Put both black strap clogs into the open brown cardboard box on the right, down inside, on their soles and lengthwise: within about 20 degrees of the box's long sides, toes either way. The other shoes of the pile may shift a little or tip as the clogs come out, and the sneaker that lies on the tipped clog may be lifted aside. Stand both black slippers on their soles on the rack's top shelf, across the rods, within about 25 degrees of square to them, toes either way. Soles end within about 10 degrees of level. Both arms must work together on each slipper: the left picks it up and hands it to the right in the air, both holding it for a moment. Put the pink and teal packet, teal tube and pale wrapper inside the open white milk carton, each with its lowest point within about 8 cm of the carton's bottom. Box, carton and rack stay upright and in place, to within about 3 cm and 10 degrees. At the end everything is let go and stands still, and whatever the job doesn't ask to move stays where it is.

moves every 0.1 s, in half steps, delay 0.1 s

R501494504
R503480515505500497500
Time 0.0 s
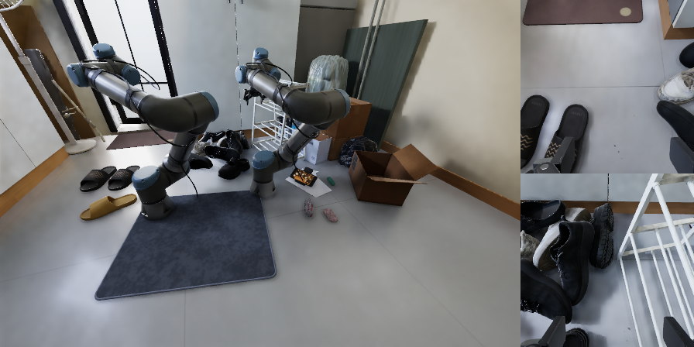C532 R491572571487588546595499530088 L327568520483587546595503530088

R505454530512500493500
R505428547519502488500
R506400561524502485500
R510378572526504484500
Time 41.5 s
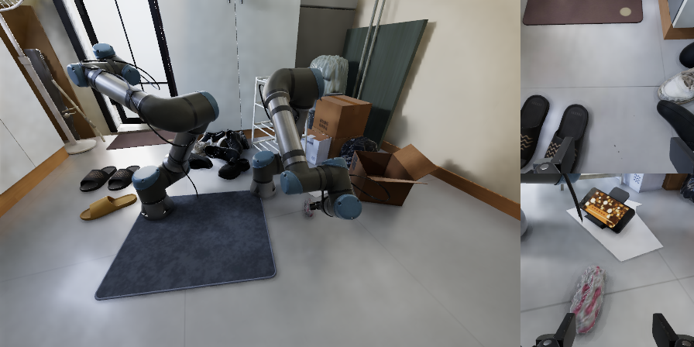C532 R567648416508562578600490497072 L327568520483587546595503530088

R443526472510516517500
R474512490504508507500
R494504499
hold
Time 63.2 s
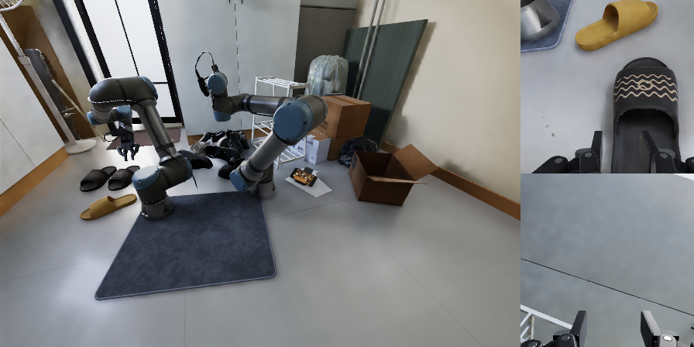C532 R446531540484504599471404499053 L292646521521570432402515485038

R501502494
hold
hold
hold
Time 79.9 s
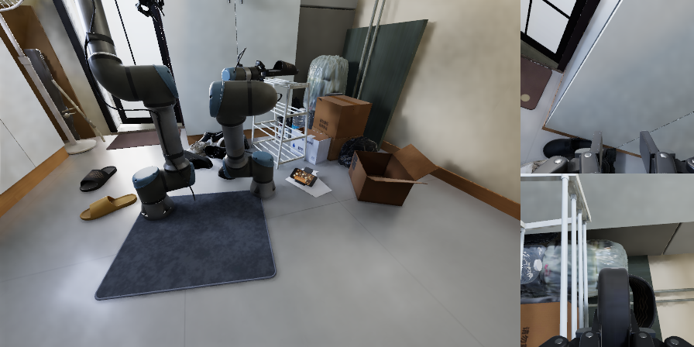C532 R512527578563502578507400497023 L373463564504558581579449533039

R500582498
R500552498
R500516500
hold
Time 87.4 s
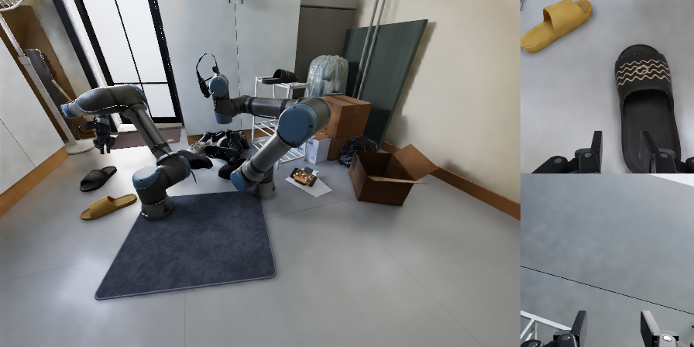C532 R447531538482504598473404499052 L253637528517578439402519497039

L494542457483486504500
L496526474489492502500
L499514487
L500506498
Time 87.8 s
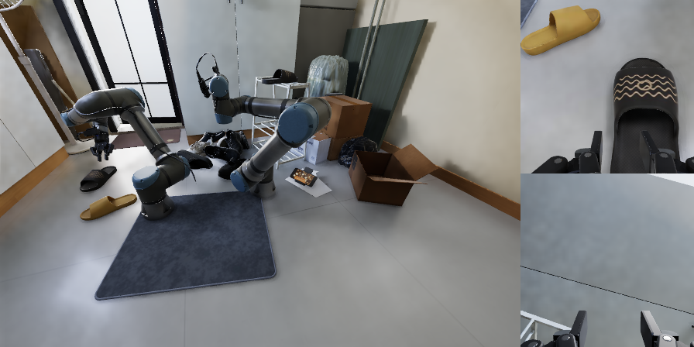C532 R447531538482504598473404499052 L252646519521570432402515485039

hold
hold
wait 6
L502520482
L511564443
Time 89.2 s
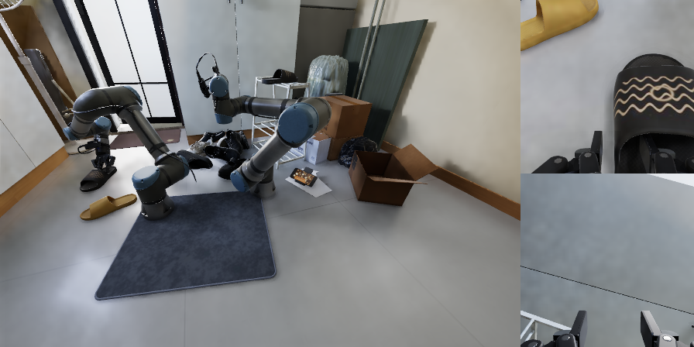C532 R447531538482504598473404499052 L256662506521570432402515485039

L498496500
hold
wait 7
L500500500500498500462
L500500500500498500462
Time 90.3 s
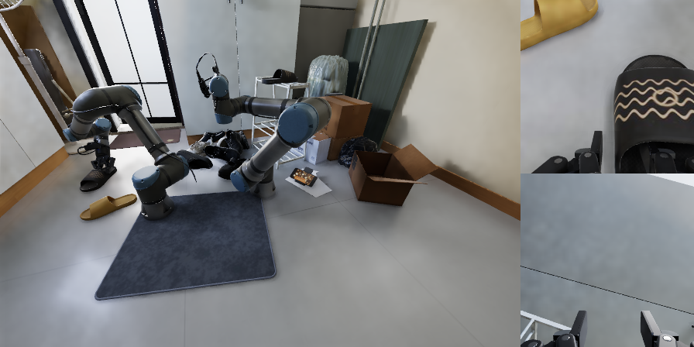C532 R447531538482504598473404499052 L256662505521570432402515485039

L500500500500498500462
L500502500500500500476
L500502500500500500489
L500502500500500500493
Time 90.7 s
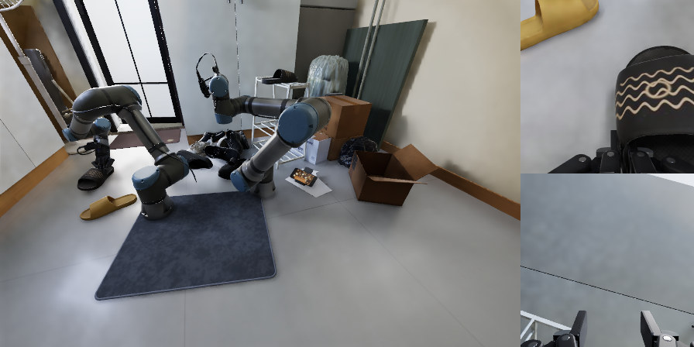C532 R447531538482504598473404499052 L256662505522570432402515484008

L502502500500500500493
L502502500500500500493
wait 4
L500476500
L502452500
L500410502
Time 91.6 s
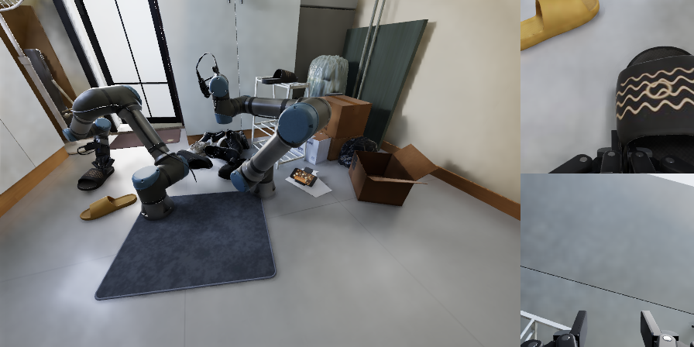C532 R447531538482504598473404499052 L256660505522570432402515484007

L500390502502502499494
L515380506510512494494
L535386510519522488494
L548394513524528485494
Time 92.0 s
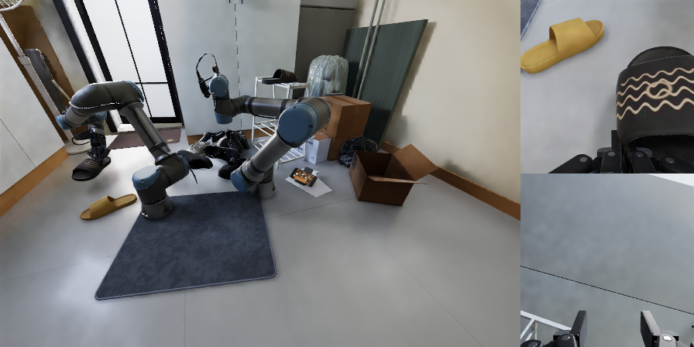C532 R447531538482504598473404499052 L258642505521572433402518489007

L552400514525530483494
L555410511523530483494
L557414509522532485494
L560420506522532485494
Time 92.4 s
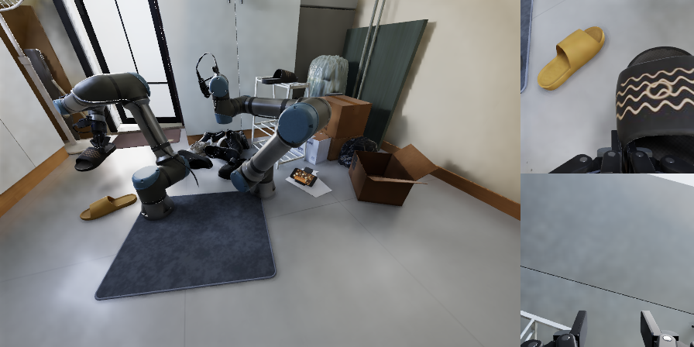C532 R447531538482504598473404499052 L266627507518578440404527508007

L562422507522532487494
L563426503522532487494
L561430502521532489494
L551444500519528490494
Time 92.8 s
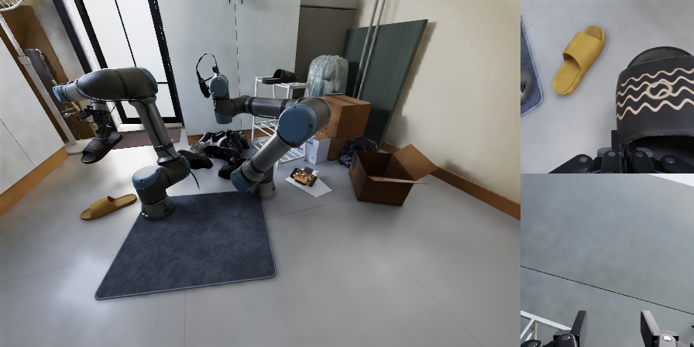C532 R447531538482504598473404499052 L277613509514584448411533530007

L543456502514524493494
L523476499507512496494
L510488500502506499494
hold
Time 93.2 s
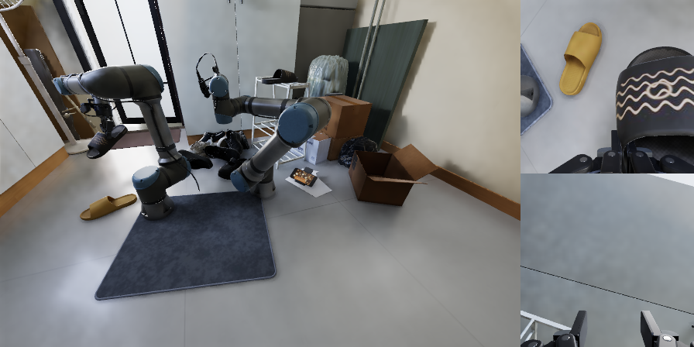C532 R447531538482504598473404499052 L285604509511588455418534547007

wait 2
L501496504502502500494
L503494521504512501494
L511488548508524502494
L521480577513540505494
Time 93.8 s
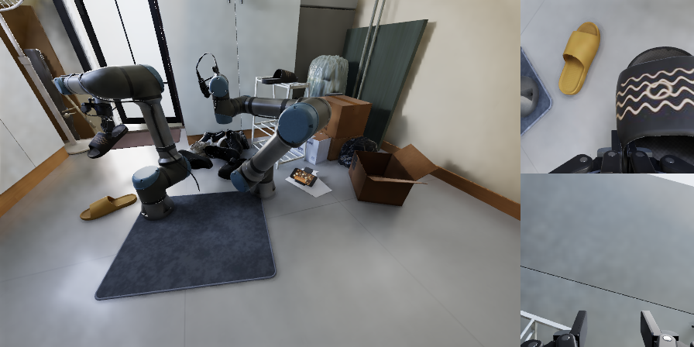C532 R447531538482504598473404499052 L286604510510589455419534548007

L532474600517550506494
L546466620519564507494
L564456638521572505494
L583446653523584507494
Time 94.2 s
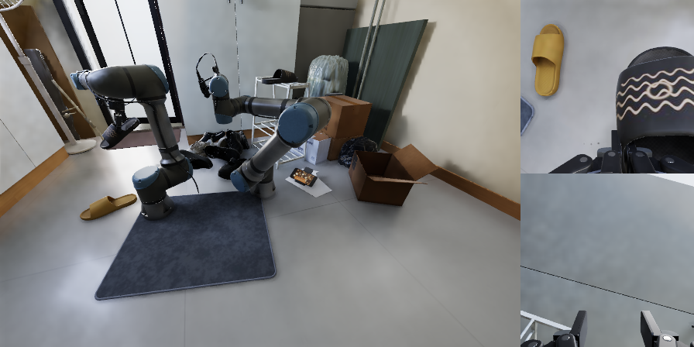C532 R447531538482504598473404499052 L292600530493593464441525577007

L605436663524590510494
L629428666524598512494
L654416664523602514494
L678406657523606516494
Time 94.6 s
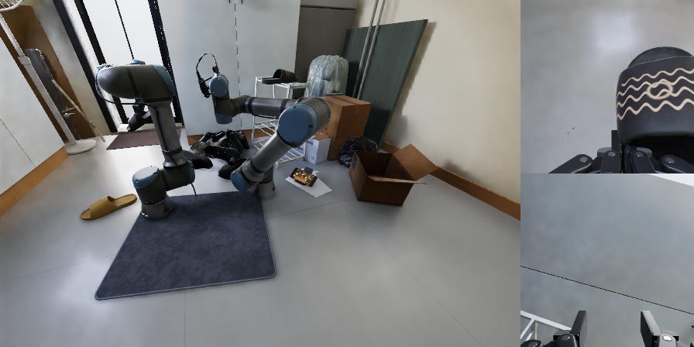C532 R447531538482504598473404499052 L312588559473596489493509599007

L700398644524606518494
L719390626524606520494
L733386602524604522494
L740380580525602524494
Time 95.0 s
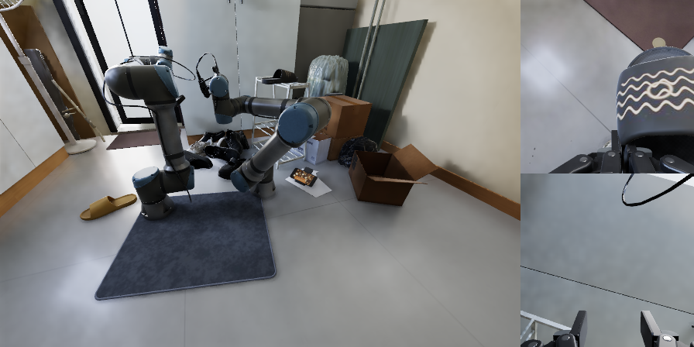C532 R447531538482504598473404499052 L343573582467592520549499587007

L740380555525596524494
L735380531527590525494
L724386510525584524494
L708392492525576524494
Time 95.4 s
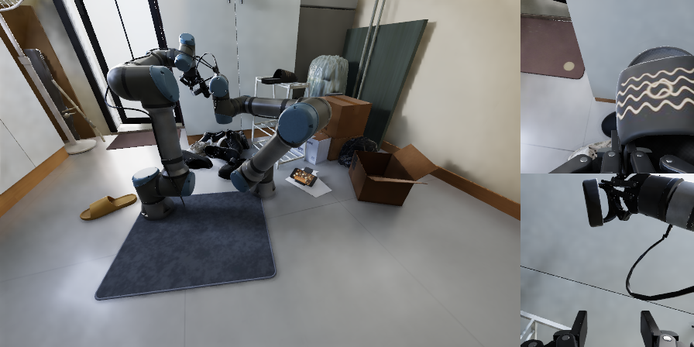C532 R447531538482504598473404499052 L392550594478580555593501536007

L684402478524566522494
L657414469522554520494
L625428468519542515494
L591444472516532512494
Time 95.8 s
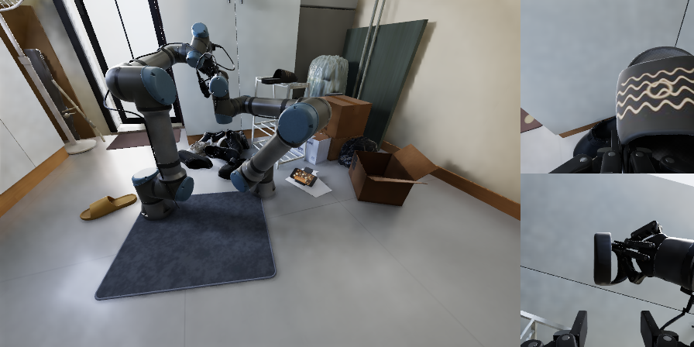C532 R447531538482504598473404499052 L424533591493569572599512497007

L554464482509520506494
L523482491503508503494
L507494497
hold
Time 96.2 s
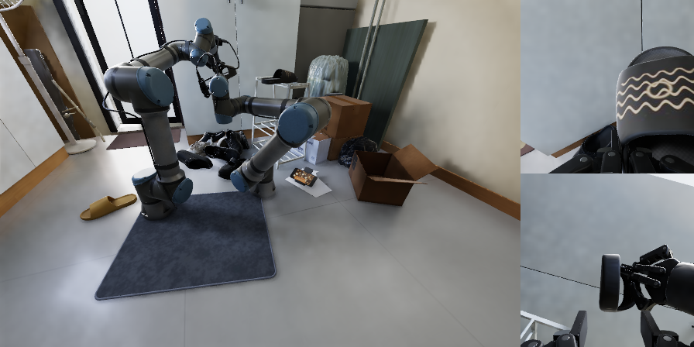C532 R447531538482504598473404499052 L434527588499565576598516487007

hold
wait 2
R495502513
R485504546501502502500
R475508587503504507500
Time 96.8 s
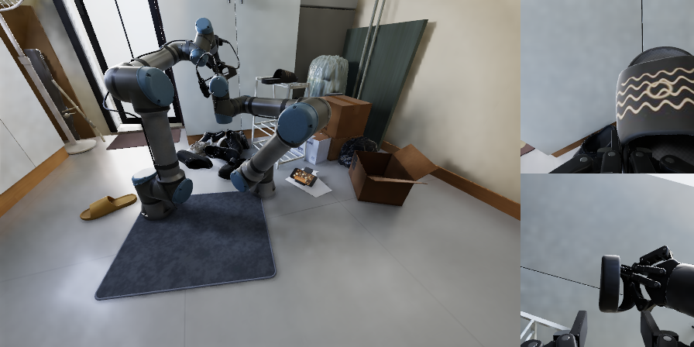C532 R446531539482504598474404499052 L434527588499565576598516487007

R477510616502504509500
R487510616502504509500
R496506587501504504500
R500502543
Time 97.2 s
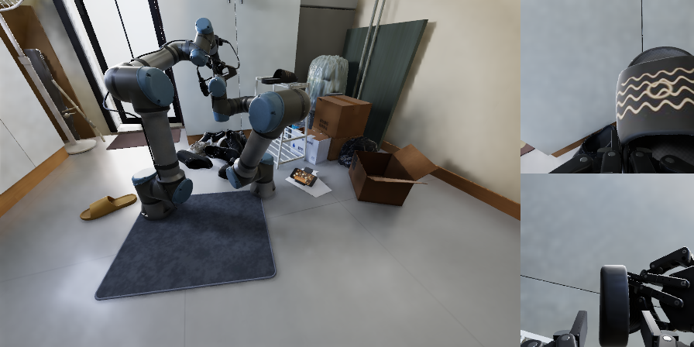C532 R443533558484502599478402498052 L434527588499565576598516487007

R500498510
R502498500
hold
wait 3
R500500500500500500460
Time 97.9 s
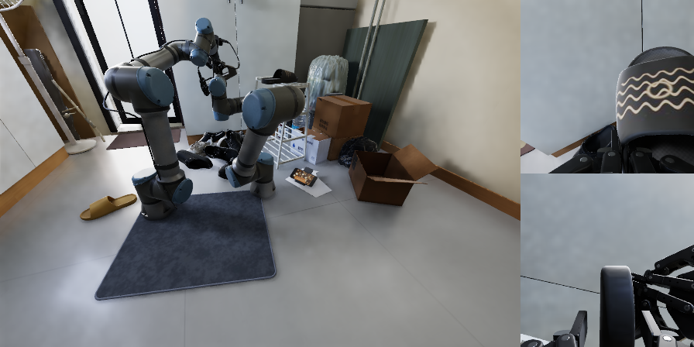C532 R443533561485501599478402498052 L434527588499565576598516487007

R500500500500500500460
R500500500500500500460
R500500500500500500464
R500502500500500500476
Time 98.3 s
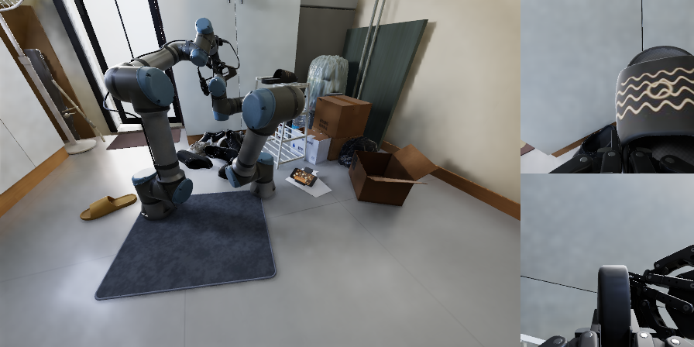C532 R443533561485501599478402498024 L434527588499565576598516487007

R500502500500500500477
R500500500500500500477
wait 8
L498500500502500500532
L498500500502500500532
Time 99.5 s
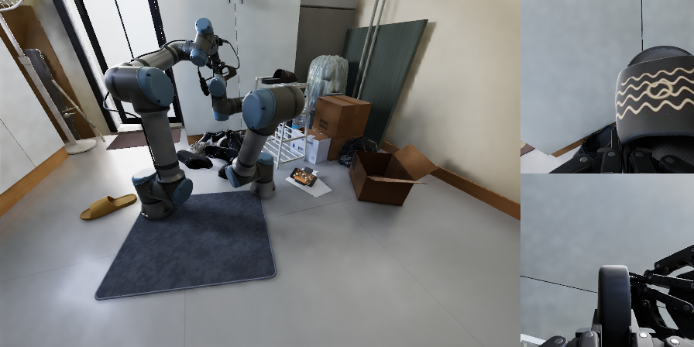C532 R443533561485501599478402498023 L434527588499565576598516487006

L498500500500500500532
L500502500498500500522
L500502500500500500510
hold
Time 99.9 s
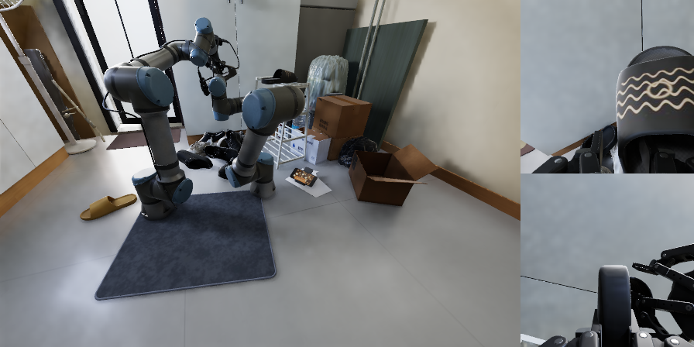C532 R443533561485501599478402498023 L434527588499565576598516487039

hold
hold
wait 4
L500480482
L500460465
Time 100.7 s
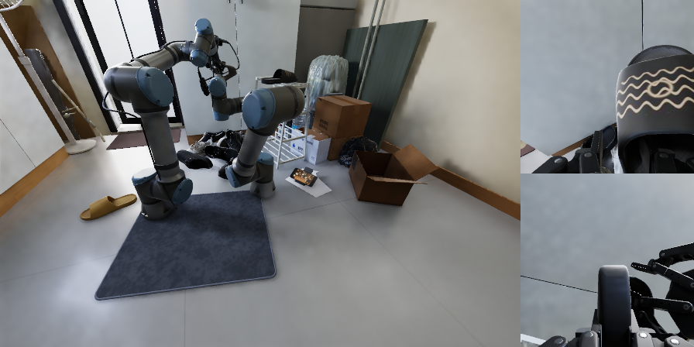C532 R443533561485501599478402498023 L434527588499565576598517487039

L500428438
L501412426
L502400466503504488500
L503402515505508479500
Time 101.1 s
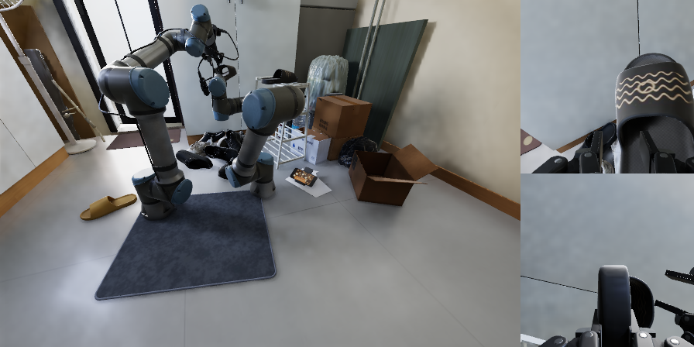C532 R443533561485501599478402498023 L434514578500565576598516487039

L497408573509514469500
L494418593512516468500
L486432595513514472500
L483442578513512478500
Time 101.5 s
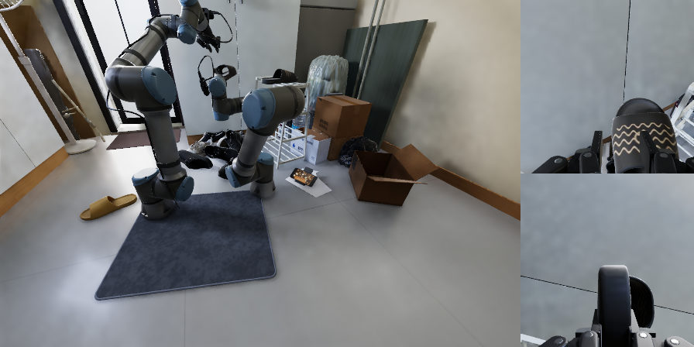C532 R443533561485501599478402498023 L434498589517558579598499479039

L487468544509506490500
L493488521503504495500
L499502504
hold
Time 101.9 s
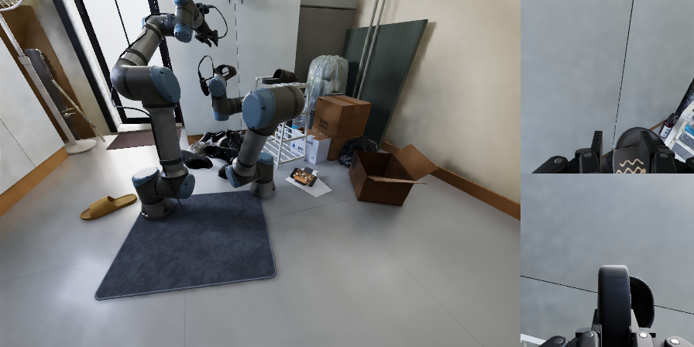C532 R443533561485501599478402498023 L432492596525553581596493475039

hold
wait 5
R518492527501510504490
R570472595501538515490
R644454672502572525490
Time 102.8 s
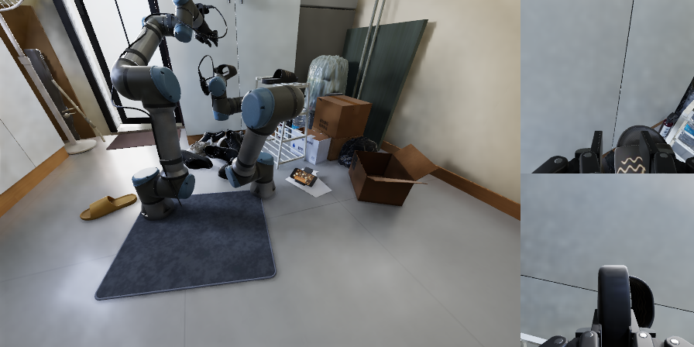C532 R445532564489501599480402499023 L432492596525553581596493474039

R714448715504598534490
R655470644505568522490
R668480624507568522490
R665490601510562519490
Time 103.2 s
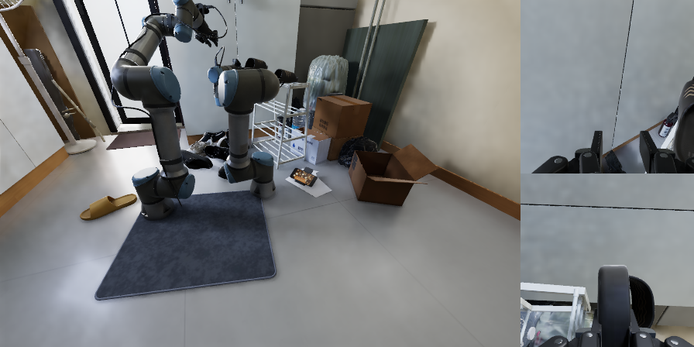C532 R475524594537500593497400501023 L432492596525553581596493474039

R676490599512566519490
R583502540506530508490
R520502509501508502490
hold
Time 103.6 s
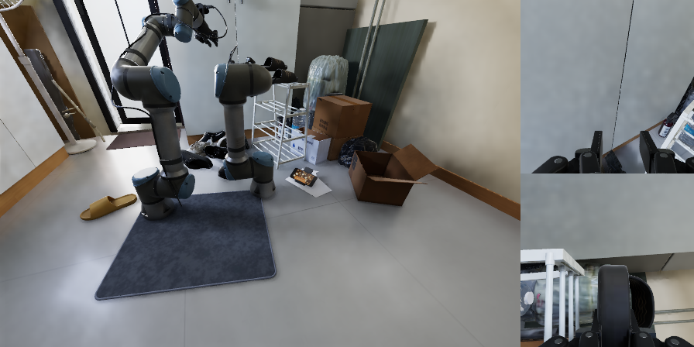C532 R498523608563500578506400495023 L432492596525553581596493474039

hold
hold
hold
R500532502
R500588502498498500490
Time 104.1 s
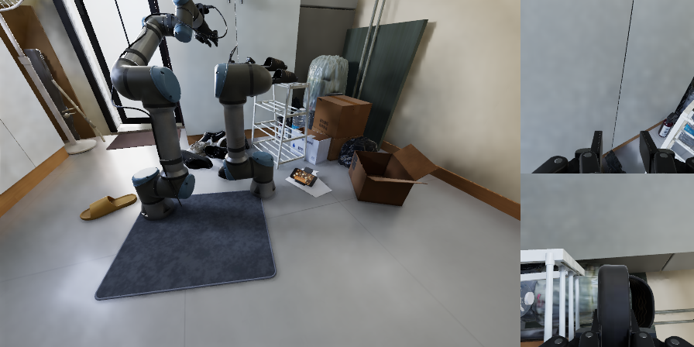C532 R498523608563500578506400495023 L432492596525553581596493474039

R500612500
R500574500
R500522500
hold
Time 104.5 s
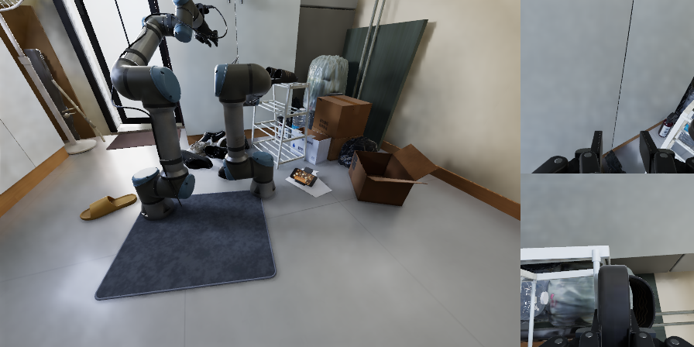C532 R498537608562500578506400496023 L432492596525553581596493474039

hold
hold
R500500500500498500529
R500500500500498500529
R500500500500500500529
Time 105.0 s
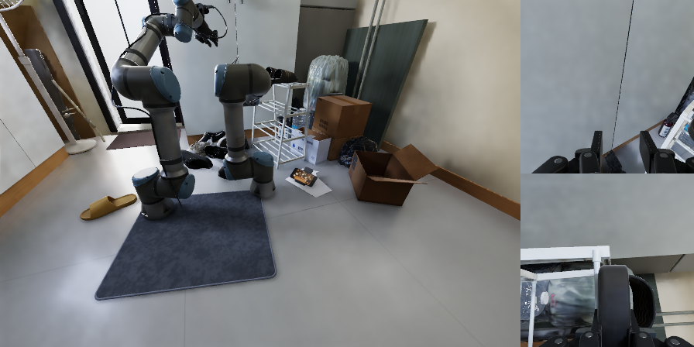C532 R498537608562501579506400496027 L432492596525553581596493474039

R500502500500500500521
R500500500500500500508
hold
hold
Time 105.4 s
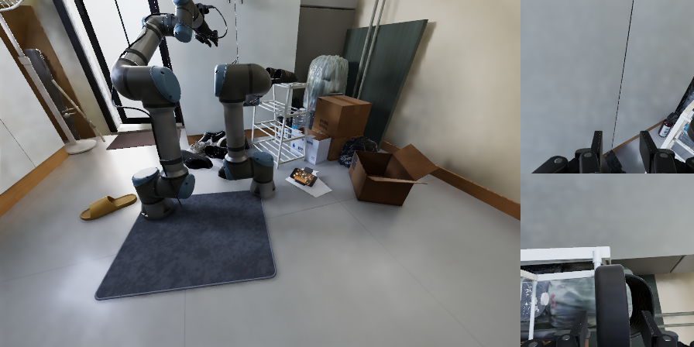C532 R498538608561501579506400496052 L432492596525553581596493474039

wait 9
L503514507498500500500
L505552530493500494500
L510612560487500487500
L513674583478502478500
L513724592472502473500
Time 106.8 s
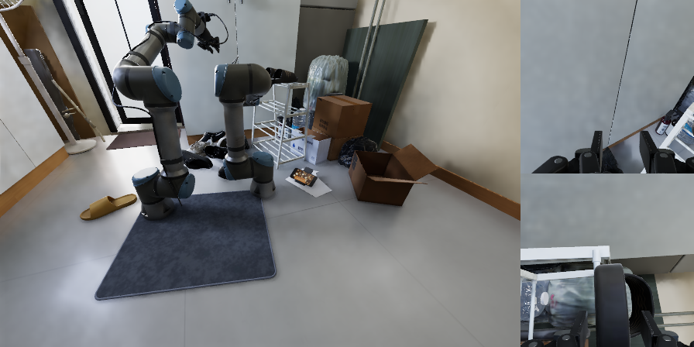C532 R498538608562501579506400496052 L433504603528556578596487475039

L510762587467502467500
L506790569464498463500
L502804542462498460500
L497800512460496460500
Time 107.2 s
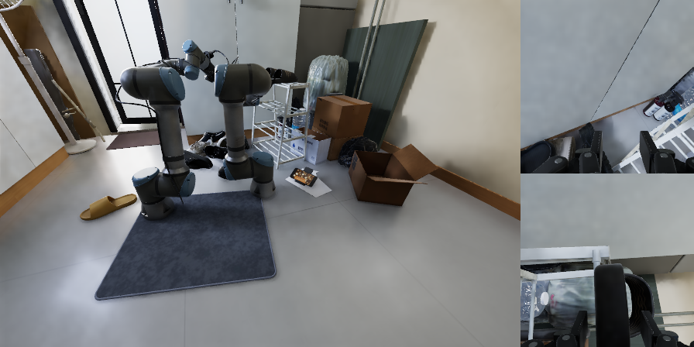C532 R498538608562501579506400496052 L435552618541564565590462480039

L496786483460496460500
L498756458462494460500
L500720440468494464500
L501674436472494469500
